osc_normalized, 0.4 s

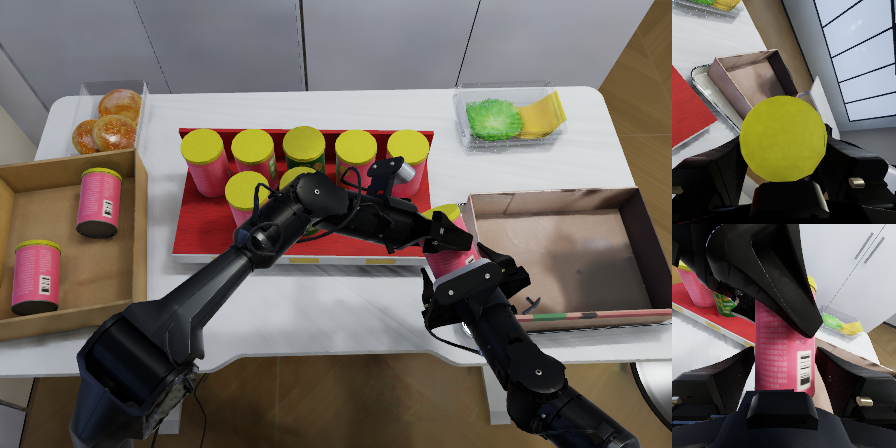R 294 -163 185, 87 21 -45, 36 -90 26, 80. L 320 -147 212, 2 -87 -49, -44 -45 78, 68. Camera -7 1 846, 48 1 -88, 1 -100 0

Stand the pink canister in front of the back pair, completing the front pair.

[-0.154, -0.026, 0.097, 0.008, -0.014, -0.006, -0.99, 0.012, 0.053, 0.028, 0.000, -0.015, 0.001, -0.25]
